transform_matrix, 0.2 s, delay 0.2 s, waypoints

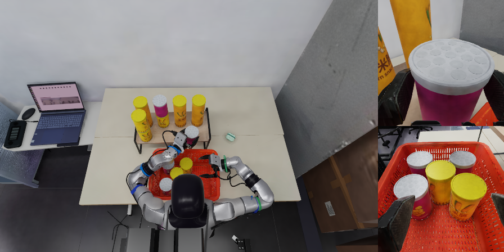R 219 -65 169, 2 92 -39, 100 -3 -1, 80. L 367 -24 248, 75 -66 -10, -66 -75 -2, 67. Camera -129 11 1174, 50 -2 -86, -3 -100 1
right matrix: 0.016 1.000 0.024 0.219 0.389 -0.029 0.921 -0.065 0.921 -0.006 -0.389 0.169; gripper: 0.080
left matrix: 0.060 -0.663 0.747 0.367 -0.082 -0.749 -0.658 -0.024 0.995 -0.022 -0.099 0.248; gripper: 0.067

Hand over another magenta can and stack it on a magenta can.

right matrix: 0.011 0.999 0.041 0.245 0.315 -0.043 0.948 -0.072 0.949 0.003 -0.315 0.194; gripper: 0.081
left matrix: 0.067 -0.632 0.772 0.344 -0.064 -0.775 -0.629 -0.021 0.996 -0.007 -0.092 0.256; gripper: 0.054
